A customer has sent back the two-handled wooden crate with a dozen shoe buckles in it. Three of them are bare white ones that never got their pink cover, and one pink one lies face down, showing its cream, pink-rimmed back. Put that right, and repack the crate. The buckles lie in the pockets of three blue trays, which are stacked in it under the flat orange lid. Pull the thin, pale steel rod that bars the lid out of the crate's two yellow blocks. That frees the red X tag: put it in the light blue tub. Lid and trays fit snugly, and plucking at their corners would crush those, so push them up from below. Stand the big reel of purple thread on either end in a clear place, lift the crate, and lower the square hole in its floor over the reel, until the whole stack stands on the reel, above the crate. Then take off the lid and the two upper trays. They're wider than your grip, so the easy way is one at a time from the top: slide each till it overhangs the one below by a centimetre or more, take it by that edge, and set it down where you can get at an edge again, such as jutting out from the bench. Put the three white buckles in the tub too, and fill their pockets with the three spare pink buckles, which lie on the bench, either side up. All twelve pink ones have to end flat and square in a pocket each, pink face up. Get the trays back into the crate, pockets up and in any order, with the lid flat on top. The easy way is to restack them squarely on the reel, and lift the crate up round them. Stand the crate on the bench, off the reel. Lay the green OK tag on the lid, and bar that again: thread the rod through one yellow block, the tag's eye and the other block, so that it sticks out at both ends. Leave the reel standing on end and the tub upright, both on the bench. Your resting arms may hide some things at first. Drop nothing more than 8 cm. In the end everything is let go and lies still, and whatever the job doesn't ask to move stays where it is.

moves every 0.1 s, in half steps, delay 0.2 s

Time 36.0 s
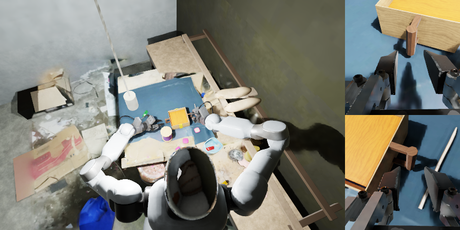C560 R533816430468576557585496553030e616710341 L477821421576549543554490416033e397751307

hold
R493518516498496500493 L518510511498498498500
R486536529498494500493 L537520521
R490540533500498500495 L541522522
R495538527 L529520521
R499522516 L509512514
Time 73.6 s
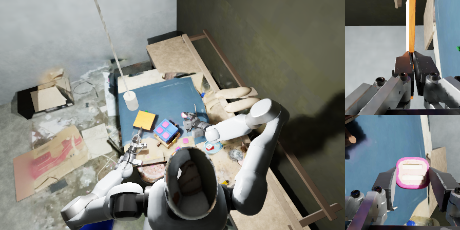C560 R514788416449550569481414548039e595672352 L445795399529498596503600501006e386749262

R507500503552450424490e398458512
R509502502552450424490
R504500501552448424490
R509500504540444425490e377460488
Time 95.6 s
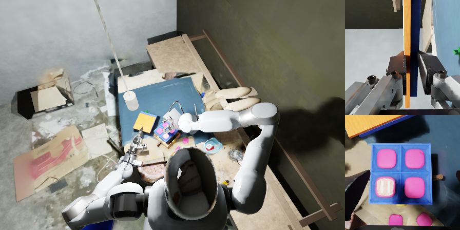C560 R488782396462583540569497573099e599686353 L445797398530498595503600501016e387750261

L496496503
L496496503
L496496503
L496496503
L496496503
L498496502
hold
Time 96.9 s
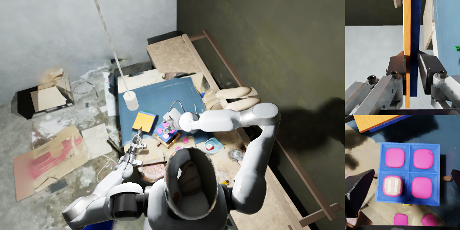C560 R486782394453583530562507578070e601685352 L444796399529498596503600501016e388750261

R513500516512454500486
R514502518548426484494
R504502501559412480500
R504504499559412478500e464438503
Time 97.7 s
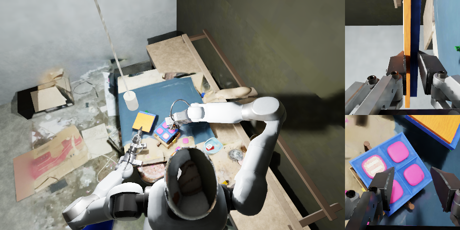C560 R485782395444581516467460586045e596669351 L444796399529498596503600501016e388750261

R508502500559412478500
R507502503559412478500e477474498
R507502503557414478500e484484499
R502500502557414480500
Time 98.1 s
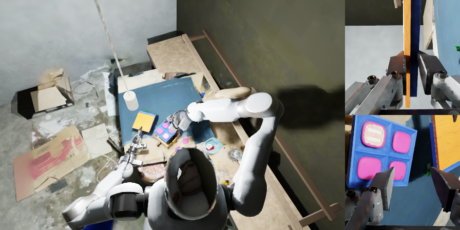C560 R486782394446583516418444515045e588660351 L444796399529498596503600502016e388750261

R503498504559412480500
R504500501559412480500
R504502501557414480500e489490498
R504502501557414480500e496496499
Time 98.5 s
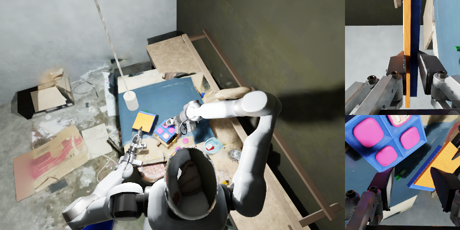C560 R485782394447583517423462448045e584657350 L444796399529498596503600502016e388750261

R496514491544458495500
R492528479533502510500
R494544458525514513500
R494546452523514514500e519570523
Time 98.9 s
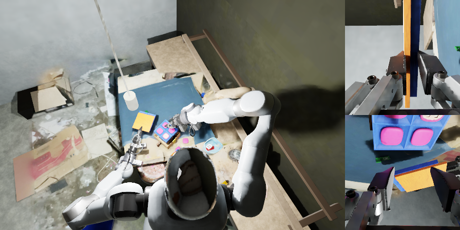C560 R484783394444578530443491418045e584659351 L444796399529498596503600502016e388750261

R494544458524514516500e513584526
R491544457522516516500
R492550459521514514500
R494556458521512514500e486622523
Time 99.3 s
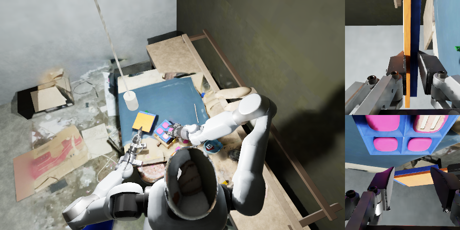C560 R483791388441561552434501425045e585676356 L444796399529498596503600502016e388750261

R501560473512508508500e515614511
R504560489
R502532508
R502518508e531540492
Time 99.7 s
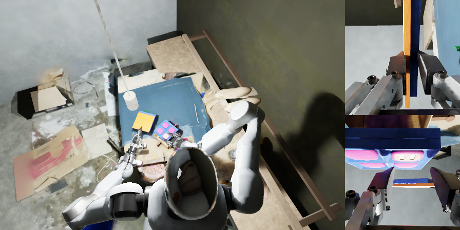C560 R482801383440555558432503427045e584690359 L444796399529498596503600502016e388750261

R500508502e533532491
R505504503
R505502503500502500460
R505504503500500498460
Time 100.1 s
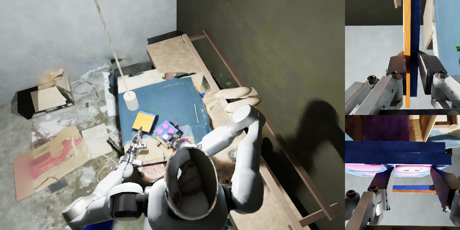C560 R481803383440554559432503427044e587696358 L444796399529498596503600502016e388750261

R505502503500500498463
R505502503500502500463
R504502501500502500463
R504466501
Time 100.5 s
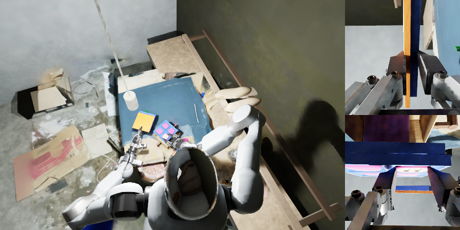C560 R481803383440554559432503427038e587695358 L444796399529498596503600502016e388750261

R503432504
R499442506e529468490
R498476502e519494494
hold
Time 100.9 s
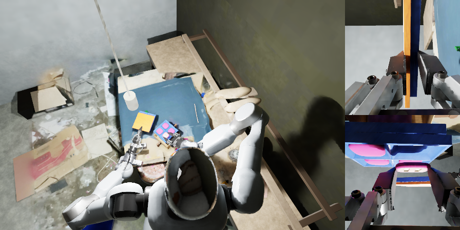C560 R482795384440554559431504427038e589691357 L444796399529498596503600502016e388750261

hold
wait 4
R498492500493486507490
R498484498489474515490
R509478514491472514490
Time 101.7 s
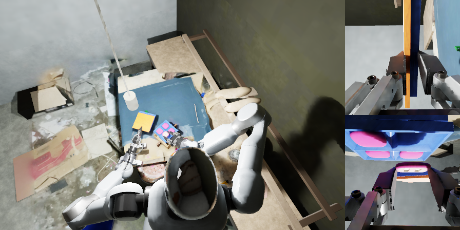C560 R480795381436555554435499424038e593690355 L444796399529498596503600502016e388750261

R506480511491470514490
R507478513491470514490
R507480515489472515490e537502480
R507480515489472516490e529512484
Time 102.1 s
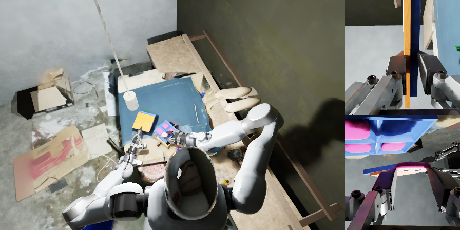C560 R480790380420550533455486412038e602687351 L444796399529498596503600502016e388750261

R505480513489472516490
R505490515457504517490
R506498517423534514490
R500500502409542514490
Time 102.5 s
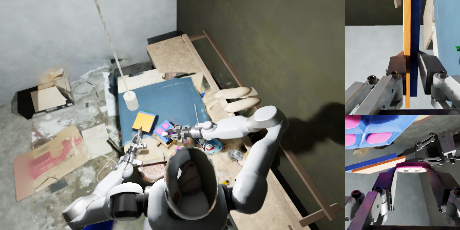C560 R481787382411544514469465412038e608689349 L444796399529498596503600502016e388750261

R496496501407544517490
R498494502409544516490
R498496500409542514490
R498498502409544514490
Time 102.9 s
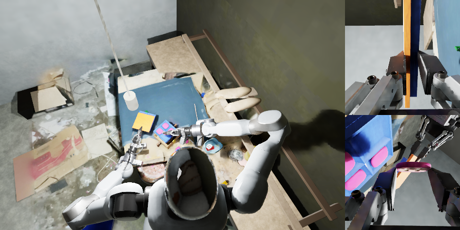C560 R481786382411544513455417467038e612695346 L444796399529498596503600502016e388750261

R498498502409544514490e519534484
R500498500409542514490e519532484
R498496500409542516490
R499496504409544514490
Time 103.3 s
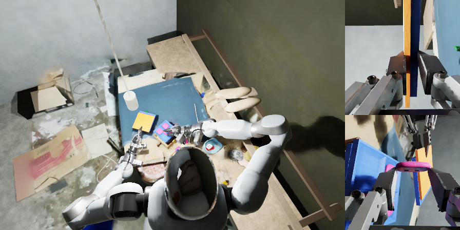C560 R482786383410543512468419550038e616701343 L444796399529498596503600502016e388750261

R500500502409544514490
R500498502409544514490
R500502500409542514490
R500500500409542514490
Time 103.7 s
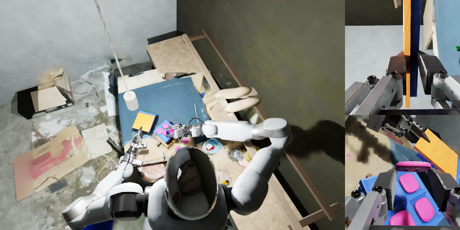C560 R482787384410541512499470595038e618705341 L444796399529498596503600502016e388750261

R500502502409544512490
R501510504455538511490
R498516502502532508490e517542474
R498524490513530505490e513548475
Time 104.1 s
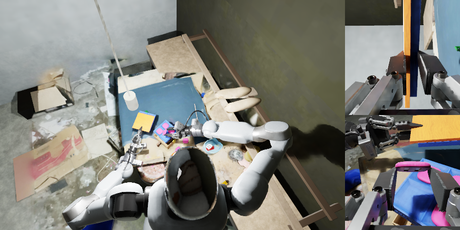C560 R482787386410540518526515595038e619709338 L444796399529498596503600502016e388750261

R496520491512530508490
R494518493514530507490
R496522493513530505490
R493522487511526506490
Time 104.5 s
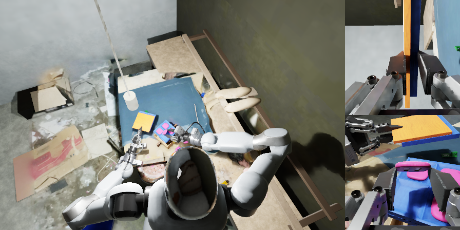C560 R483791387416533543547506588038e620718334 L444796399529498596503600502016e388750261

R494520489509524506490
R496518491507520505490
R496518493509518504490
R497516496511520504490
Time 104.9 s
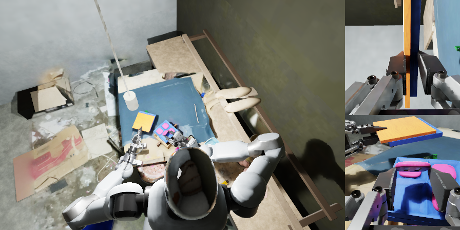C560 R483795386424525560562501579038e616728333 L444796399529498596503600502016e388750261

R497520496509520502490
R497514495502510502490
R498506498
hold
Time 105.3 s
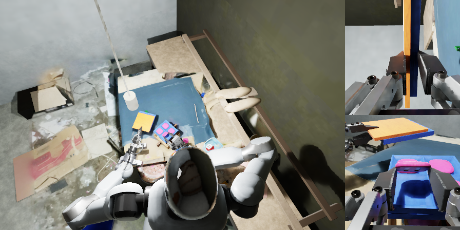C560 R483797385431520569570498571038e612735332 L444796399529498596503600502016e388750261

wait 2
R498514502
R498528502500502500490
R498524498500502498514
R500512498500502498506
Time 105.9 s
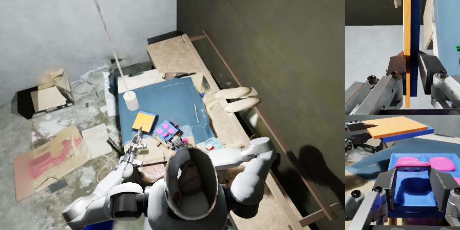C560 R483799386431520570571498570038e611736332 L444796399529498596503600502016e388750261

R500502498500500500505
R497502496
hold
hold
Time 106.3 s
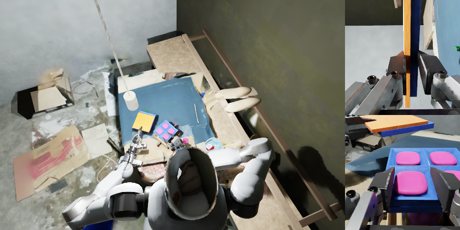C560 R483800386432520570572498570044e611737332 L444796399529498596503600502016e388750261

R500474502495500495500
R503446504487500488500
R503436514482500483540
R501446516477500478540
R501458516474500475540
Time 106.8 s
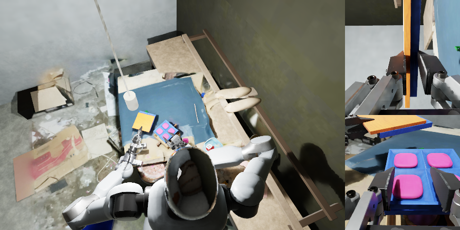C560 R484796387435533568572498569053e613731335 L444796399529498596503600502016e388750261

R502456518476500474526
R502458520477500476514
R500460520477502476506
R503460524476502474500
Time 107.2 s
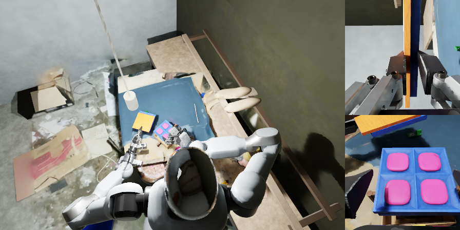C560 R486791389444558559572498569098e612720340 L444796399529498596503600502016e388750261

R501460524476500474500
R506460531476502474500
R506464529476502474500
R503474524489502486500e465436529
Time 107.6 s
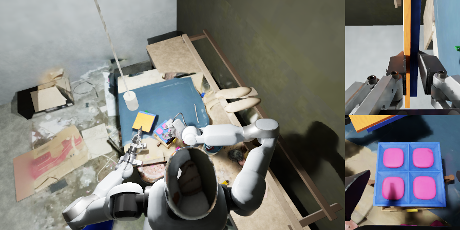C560 R487786391458578546572499569099e607710347 L444796399529498596503600502016e388750261

R500484518e484456513
R505502503
R502504498
hold
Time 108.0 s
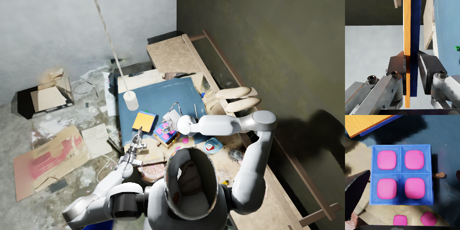C560 R488782394463583542573497568099e602702351 L444796399529498596503600502016e388750261

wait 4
R498528509495498507492
R497556517491498514492
R508564519490502512494e511502494
R507564517492502512500e504496499
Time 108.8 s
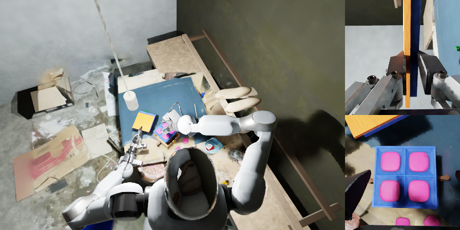C560 R486787395458582539571503570093e603703351 L444796399529498596503600502016e388750261

R504566520493500514500
R507554515494502509500
R512546508
R500538502e489502506
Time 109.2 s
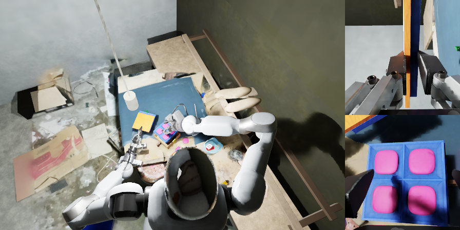C560 R486799399451580535571514569091e603705350 L444796399529498596503600502016e388750261

R500530498e489496506
R504514497
R495500497
R488500490
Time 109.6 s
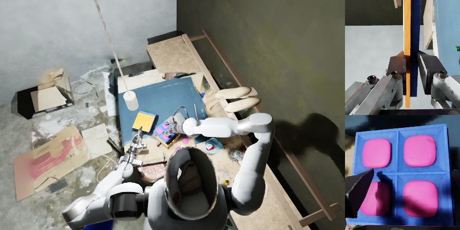C560 R486804398451580535571514569091e602707351 L444796399529498596503600502016e388750261

R485500485
R484502481
R489502488
R493500493e495494503
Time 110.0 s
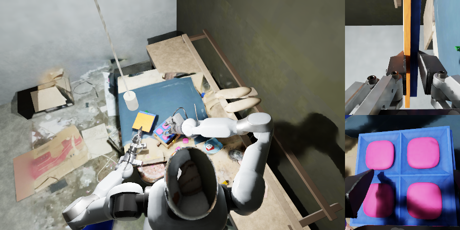C560 R484803397451580536572513569091e601706351 L444796399529498596503600502016e388750261

R506468499501500496508e501468504
R515436501506498489508
R521404502513498481506
R526396497515498474500
